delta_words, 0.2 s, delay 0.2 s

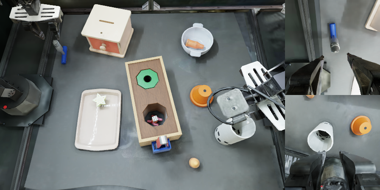R 252 494 157, 0 100 1, -32 -1 95, 26. L -345 566 451, 0 100 2, 100 0 0, 43. Camera 696, -3 93 37, 100 4 0

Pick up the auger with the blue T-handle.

R right 0 open 1 L right 5 down 23 ccw 4 tipright 1 open 1
